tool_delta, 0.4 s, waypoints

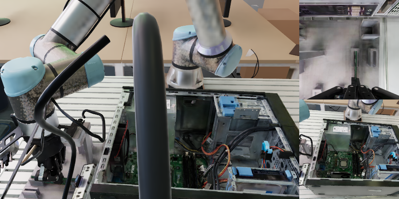R -232 534 414, 0 100 0, -8 0 -100, 3. Camera 567, 0 57 82, 100 0 0

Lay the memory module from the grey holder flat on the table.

R518497351500500500497
